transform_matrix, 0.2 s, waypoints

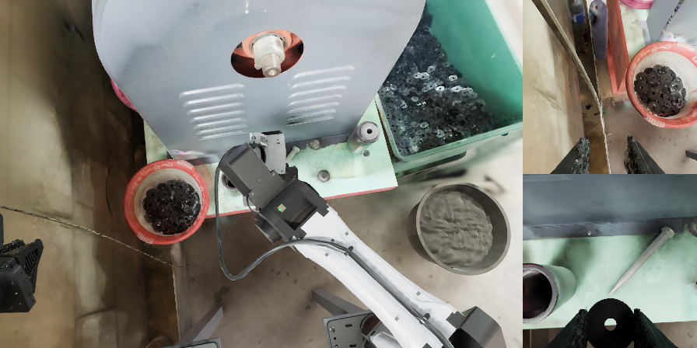R 350 -43 144, 49 -4 -87, -8 -100 1, 30. L 258 330 306, 62 -10 -77, -15 -99 1, 26. Camera 185 -2 801, 25 -4 -97, -17 -99 0
right matrix: 0.867 -0.076 0.493 0.350 -0.062 -0.997 -0.044 -0.043 0.495 0.007 -0.869 0.144; gripper: 0.030
left matrix: 0.767 -0.145 0.625 0.258 -0.104 -0.989 -0.102 0.330 0.633 0.013 -0.774 0.306; gripper: 0.026

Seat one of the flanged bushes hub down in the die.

right matrix: 0.787 -0.061 0.614 0.366 -0.066 -0.998 -0.015 -0.070 0.613 -0.029 -0.789 0.165; gripper: 0.026
left matrix: 0.767 -0.145 0.625 0.258 -0.104 -0.989 -0.102 0.329 0.633 0.013 -0.774 0.306; gripper: 0.025
